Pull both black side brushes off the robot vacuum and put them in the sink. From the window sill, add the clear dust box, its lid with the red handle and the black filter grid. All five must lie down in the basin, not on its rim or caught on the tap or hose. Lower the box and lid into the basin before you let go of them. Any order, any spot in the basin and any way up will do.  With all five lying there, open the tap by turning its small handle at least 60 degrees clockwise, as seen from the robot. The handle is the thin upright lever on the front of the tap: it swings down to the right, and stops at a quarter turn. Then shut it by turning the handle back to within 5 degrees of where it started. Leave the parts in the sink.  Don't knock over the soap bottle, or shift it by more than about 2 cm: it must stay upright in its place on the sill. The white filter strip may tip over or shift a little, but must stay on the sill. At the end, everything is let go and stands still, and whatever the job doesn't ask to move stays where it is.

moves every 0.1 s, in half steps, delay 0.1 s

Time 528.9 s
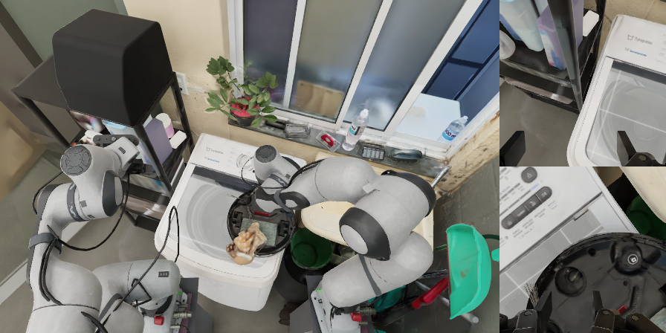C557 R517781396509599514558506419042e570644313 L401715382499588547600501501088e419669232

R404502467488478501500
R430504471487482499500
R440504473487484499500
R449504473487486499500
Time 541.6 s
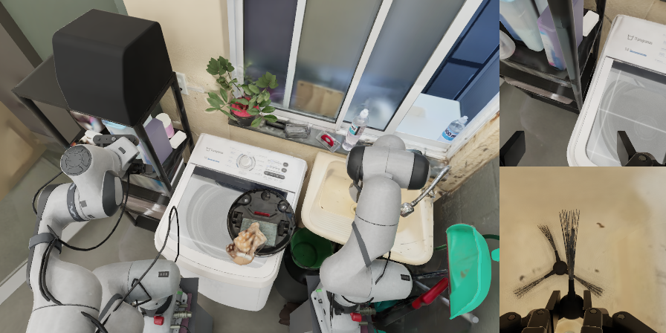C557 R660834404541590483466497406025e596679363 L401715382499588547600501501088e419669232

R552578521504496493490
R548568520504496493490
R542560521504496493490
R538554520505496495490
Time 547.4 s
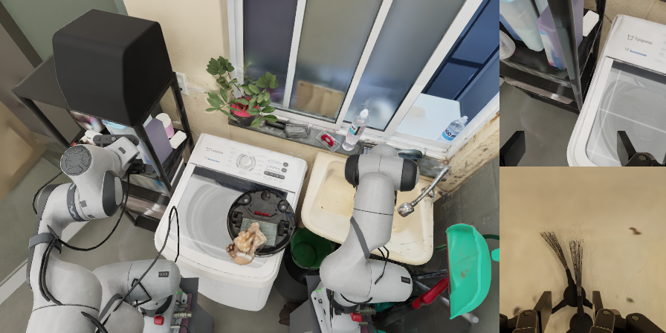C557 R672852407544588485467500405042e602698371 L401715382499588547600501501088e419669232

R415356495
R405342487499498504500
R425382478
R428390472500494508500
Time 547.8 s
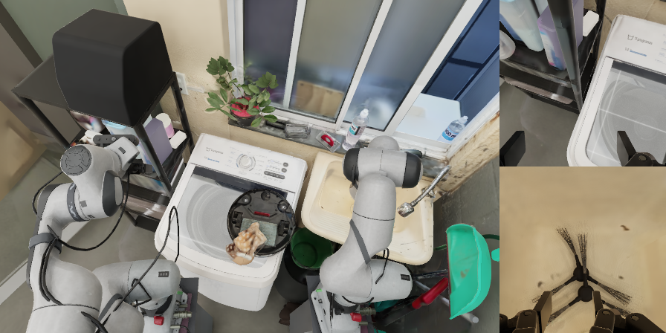C557 R663835411545588485468501405042e596683366 L401715382499588547600501501088e419669232

R430394471501492512500
R422386473502490516500
R413376479504488518500
R403370481505488519500
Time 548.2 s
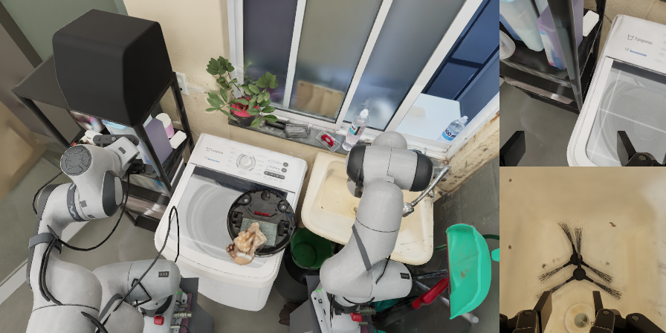C557 R653819410542590488473500404042e593668355 L401715382499588547600501501088e419669232

R399370482505488521500
R394376488505488521500
R391382492505488521500
R389394501505490519500
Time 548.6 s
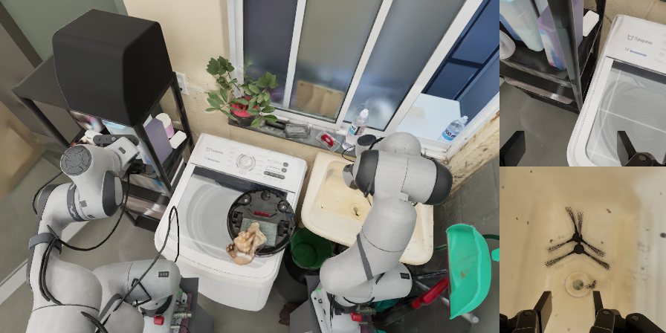C557 R639800412535593492479499402042e590655340 L401715382499588547600501501088e419669232

R387404508506492517500
R396422512505496513506
R405440514506500509506
R411452516506502507500
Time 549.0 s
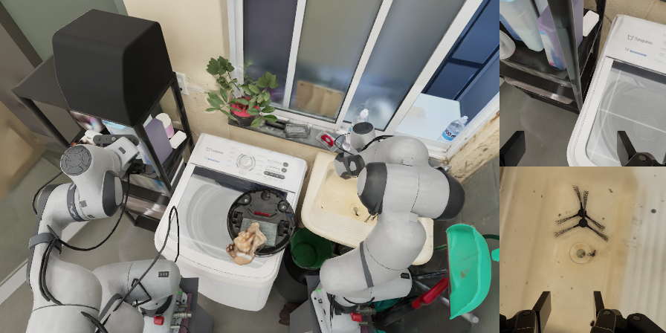C557 R623785415528596496484501401046e587648327 L401715382499588547600501501088e419669232

R414462520506504507500
R415466524505508505500
R417468530505510505500
R416468538507512504508
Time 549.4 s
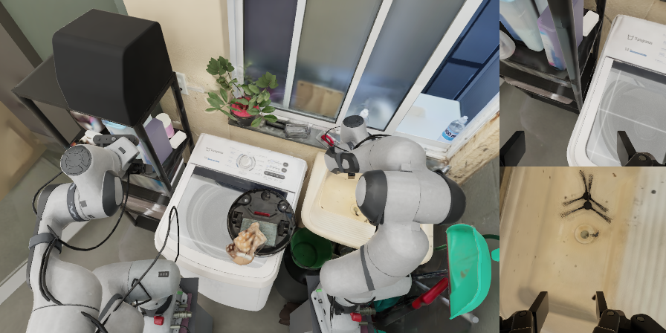C557 R610779418526597498486502401049e585646323 L401715382499588547600501501088e419669232

R416470544507512504508
R416472546507512504506
R416472546505512503500
R415474549505512503500
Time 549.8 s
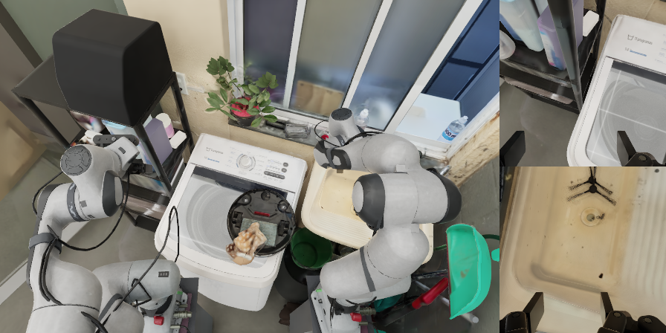C557 R598774423525597501485505401057e582645322 L401715382499588547600501501088e419669232

R415476550505512503500
R416480552505512505508
R416484554505512505508
R417488558505512505506
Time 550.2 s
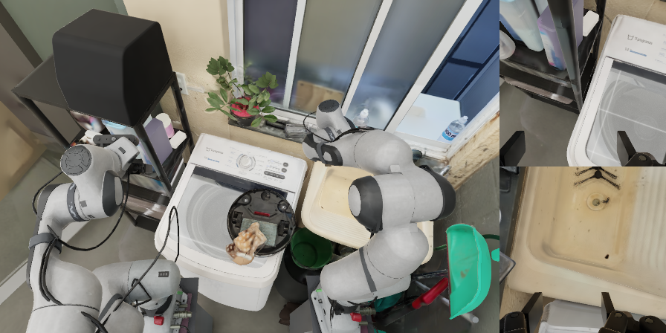C557 R585768429524597503483507402062e580645322 L401715382499588547600501501088e419669232

R418492564505512505500
R420494570505512503500
R420496572503512503500
R422500580503512503507
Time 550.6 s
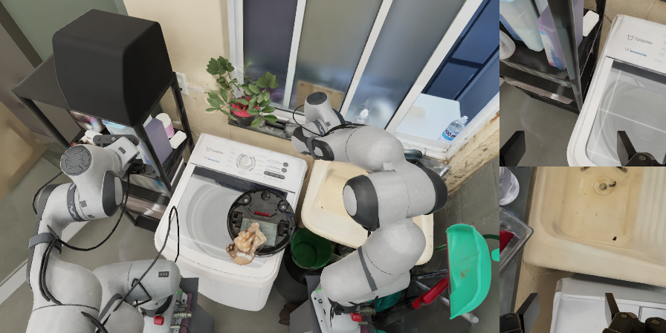C557 R573763436522597505482510402065e578647325 L401715382499588547600501501088e419669232

R426504587503512505507
R429506590503512505505
R434512597503510503500
R437516601500510502500
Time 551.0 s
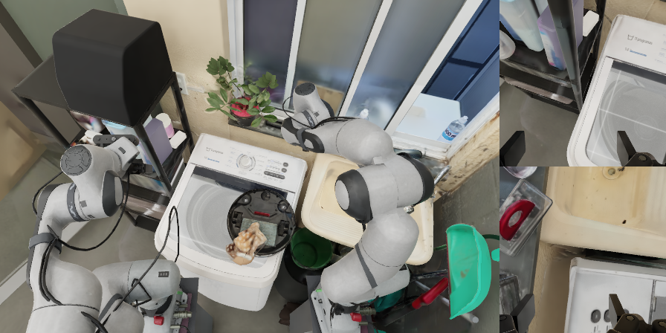C557 R563760445521597507480511403072e575650332 L401715382499588547600501501088e419669232

R440518604500510502500
R445522609499510502500
R451526614499510502500
R456528611500508502500
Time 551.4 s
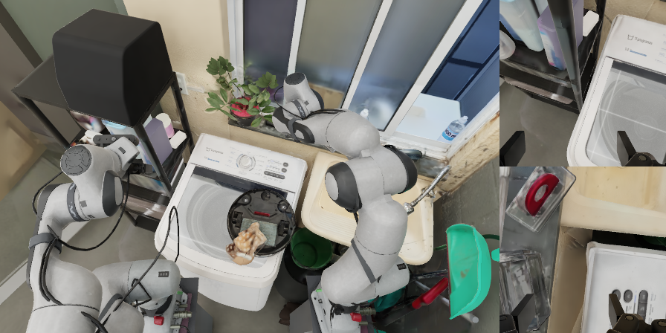C557 R556759457521598507480511403072e571656341 L401715382499588547600501501088e419669232

R464530591500508502500
R468530581500508502500
R472528572500506502500
R474524566500506502500
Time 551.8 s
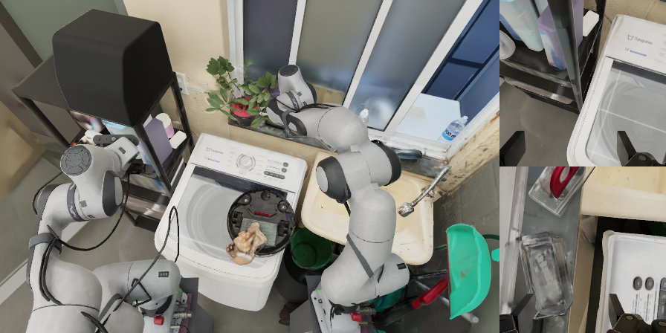C557 R551761469521598507479511403072e568664351 L401715382499588547600501501088e419669232

R477524559500506502500
R477524552
R480524546
R481524541
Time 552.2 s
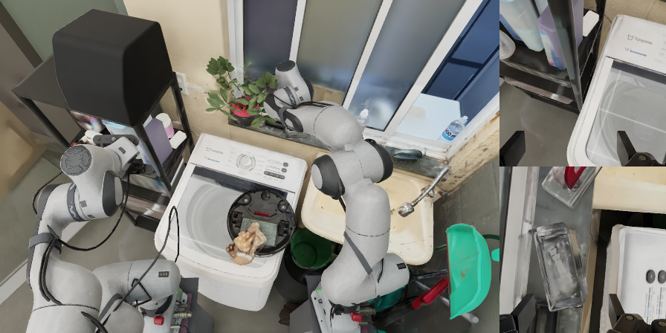C557 R550761474521597507478511403072e567669355 L401715382499588547600501501088e419669232

R482524539
R482524539
R482524537
R484524530
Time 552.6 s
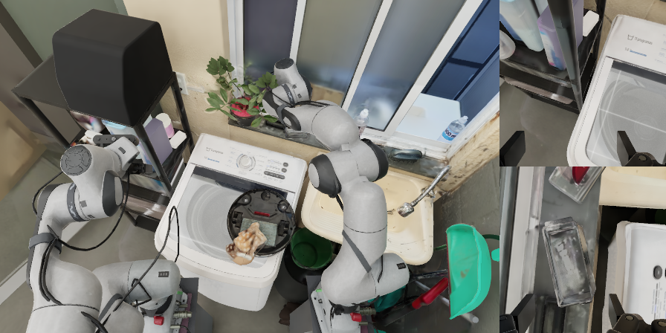C557 R549761477521597506477511403072e566673358 L401715382499588547600501501088e419669232

R485524524
R488522519
R490520517
R489520515
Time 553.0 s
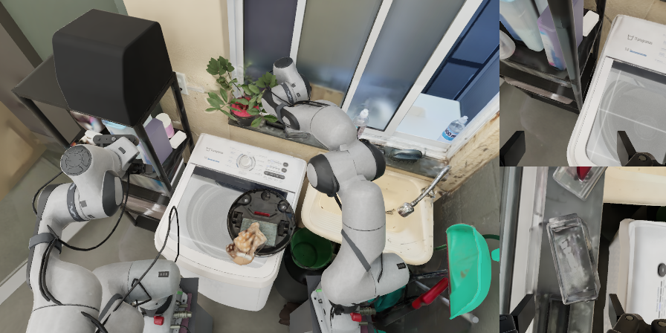C557 R548762479521598506477511403072e566675360 L401715382499588547600501501088e419669232

R493518512
R496514509
R501506506
R503500503
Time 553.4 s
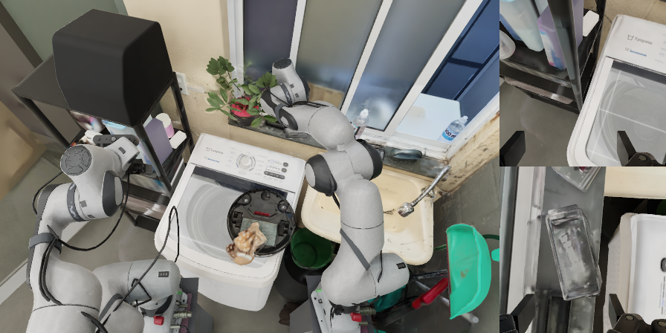C557 R547765480520598506476511403072e565677361 L401715382499588547600501501088e419669232

R502496501
R502496500
R501498498
R501500498
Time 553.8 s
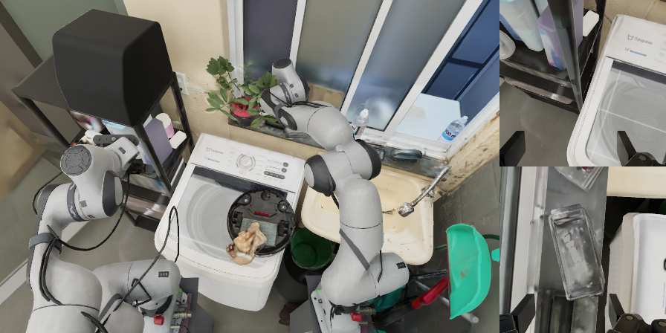C557 R547764481520598507476511404072e565678362 L401715382499588547600501501088e419669232

R501500496
R501500496
R501500496
R501500496
R501500496
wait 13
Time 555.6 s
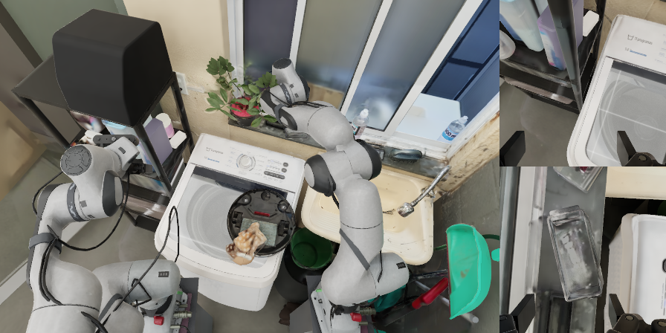C557 R547764480521598506476511404072e565677361 L401715382499588547600501501088e419669232

hold
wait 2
R518516498500488498500
R537532493499474496500
R554548494499466496500
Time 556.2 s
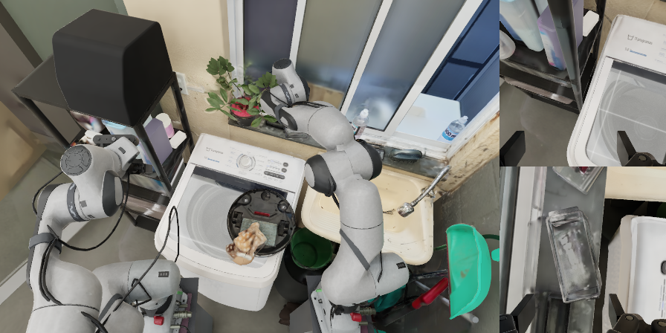C557 R548765480521598506479510403072e565677361 L401715382499588547600501501088e419669232

R562556494501462496500
R557562497501472496500
R545564500503482495500
R530554503503490495500
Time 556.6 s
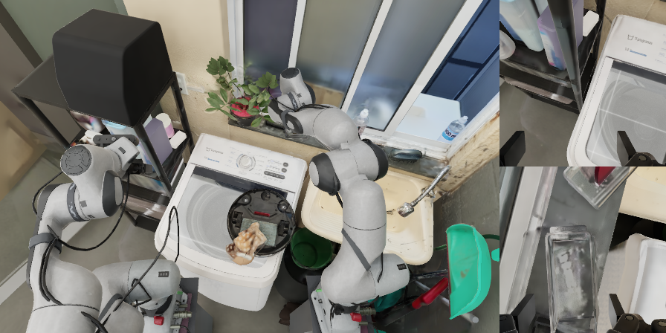C557 R555774478520598507493509401072e568675360 L401715382499588547600501501088e419669232

R518546508503494497500
R511534512505494497500
R508530519505496497500
R509524521505496497500
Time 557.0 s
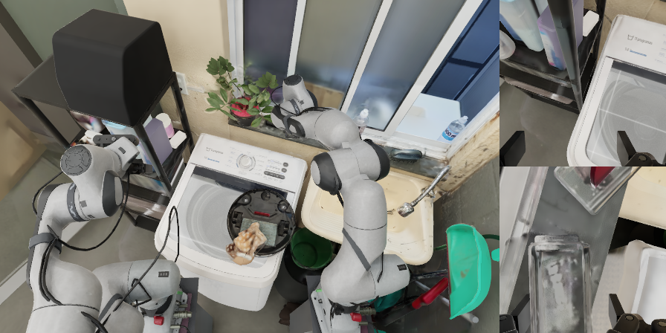C557 R558781477520598507495508400072e569675361 L401715382499588547600501501088e419669232

R509520521505496497500
R507516523505496497495
R507514521505496497495
R507512521505496495494
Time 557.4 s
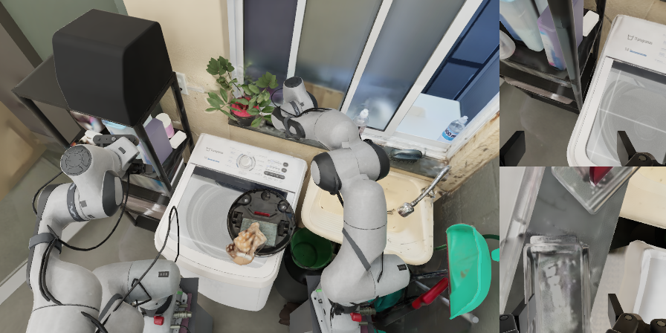C557 R558782477520598508496509400069e569675361 L401715382499588547600501501088e419669232

R507512521503496495500
R507512521503498497460
R505512521503498497460
R505510521503498497460
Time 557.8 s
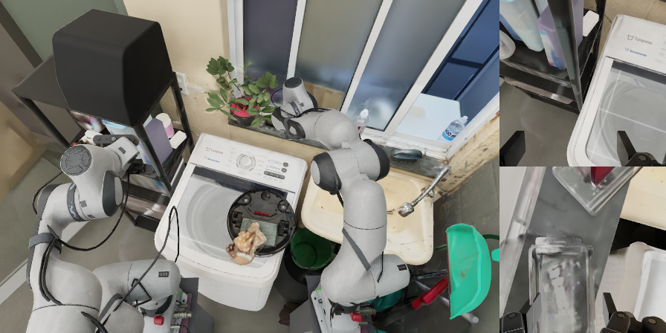C557 R559783477520598508496509400056e569675361 L401715382499588547600501501088e419669232

R502508518503498497460
R500500516504498499460e501510506
R499502515504500499460
R499502513502500500460
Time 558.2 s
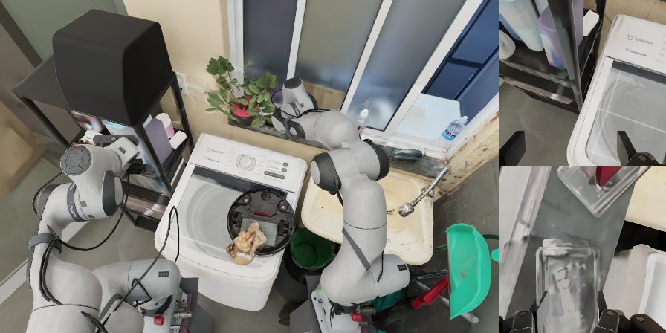C557 R559783478521597509497510401048e569676361 L401715382499588547600501501088e419669232

R498502511
R498502511
R498502511
R498502511
R497496507
R497490503
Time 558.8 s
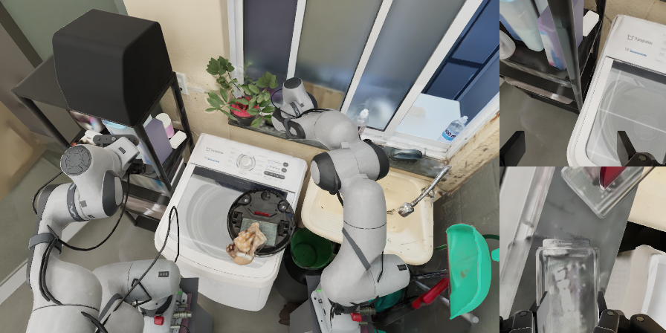C557 R559783479521597510498511401048e569676361 L401715382499588547600501501088e419669232

R495474495
R493460487
R491438479
R491420469
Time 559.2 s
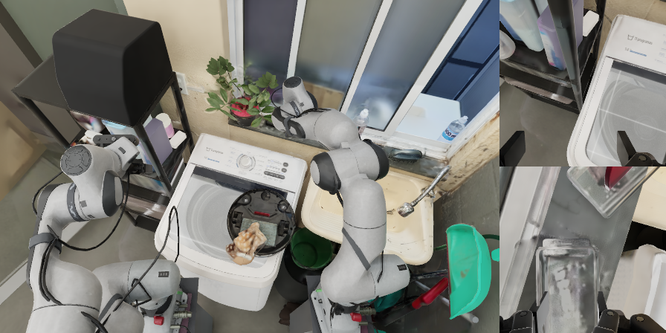C557 R559781480521597511498512401048e569676361 L401715382499588547600501501088e419669232

R492430467
R496448466
R498470466494502499490
R500484465494502499490
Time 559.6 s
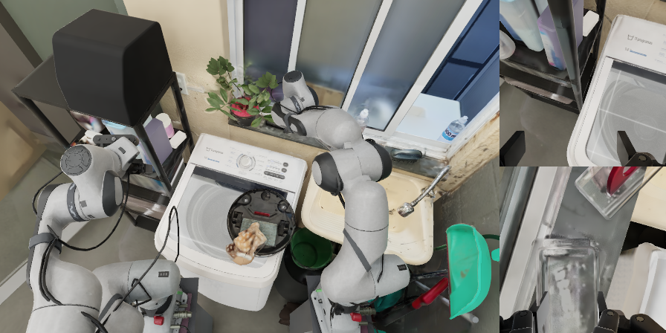C557 R558774480521597512498513401048e569673359 L401715382499588547600501501088e419669232

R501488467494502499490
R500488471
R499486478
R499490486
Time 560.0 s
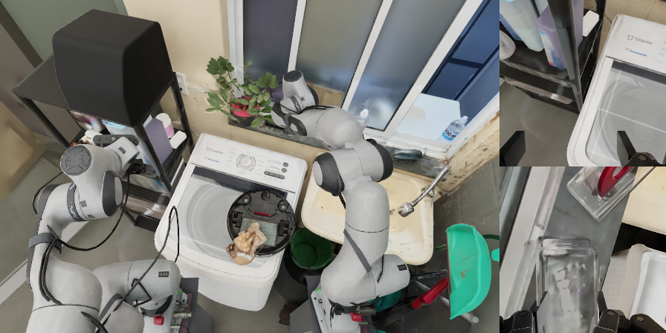C557 R558773477521597510498511401045e569672358 L401715382499588547600501501088e419669232

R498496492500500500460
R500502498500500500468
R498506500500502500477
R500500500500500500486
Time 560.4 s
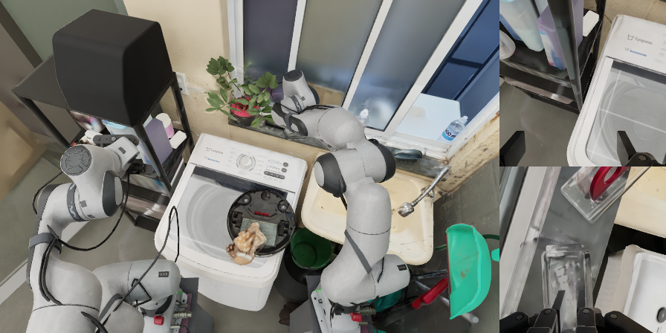C557 R558771475522597509498510401010e570670357 L401715382499588547600501501088e419669232

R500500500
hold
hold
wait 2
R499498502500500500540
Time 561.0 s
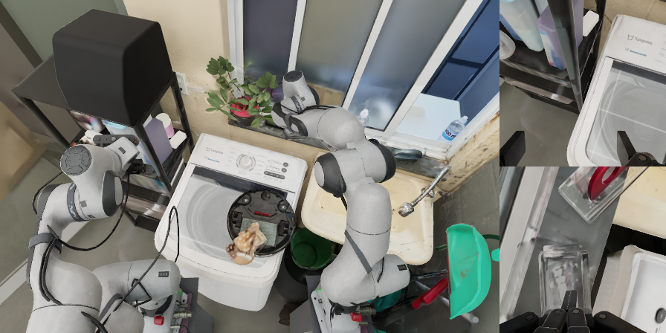C557 R558771475522597509498510401000e570670357 L401715382499588547600501501088e419669232

R499498502500500500540
R499500502500500500540
R500500502500500500540
R499500502500500500540
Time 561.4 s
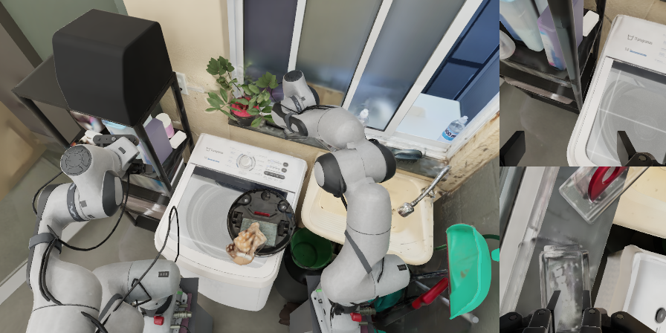C557 R558771475522597509498510401028e570670357 L401715382499588547600501501088e419669232

R499500502500500500539
R499500502500500500529
R500500502500500500519
R499500502500500500510
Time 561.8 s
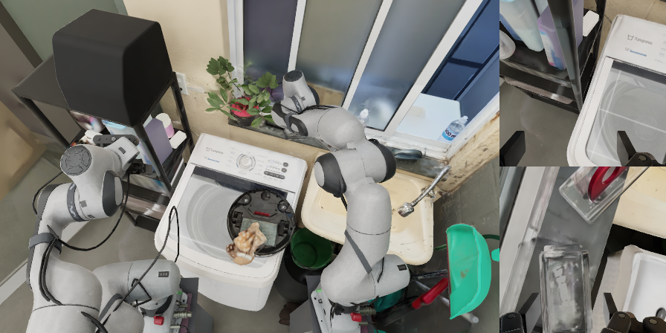C557 R558771475522597509498510401067e570670357 L401715382499588547600501501088e419669232

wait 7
R491510512502496500500
R479518523502494500500
R483536524502494500500
R493548524502494500500
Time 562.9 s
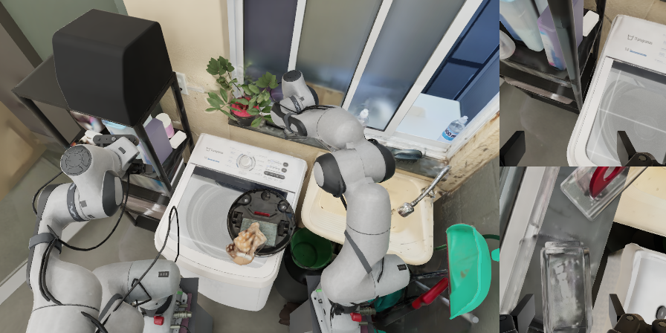C557 R557771475521597510498510401072e569670357 L401715382499588547600501501088e419669232

R503554524
R508550525
R510540524
R512532524
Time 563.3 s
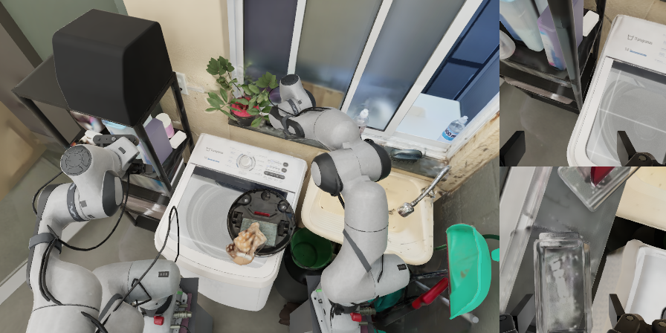C557 R556778476521597509499509400072e568673359 L401715382499588547600501501088e419669232

R512524524
R511522522
R511524522
R511520520
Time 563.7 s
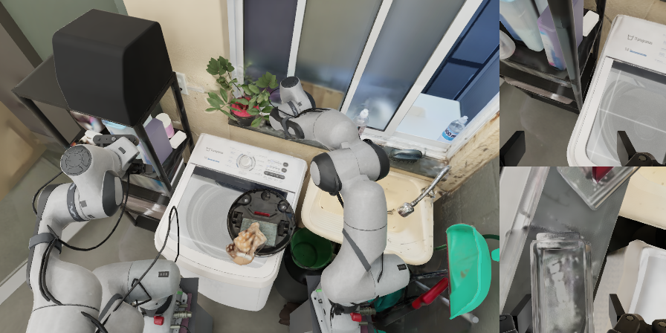C557 R556781476521597509499509400072e568674360 L401715382499588547600501501088e419669232

R509520521
R509518521
R509516521504496499494
R509514521504496499494
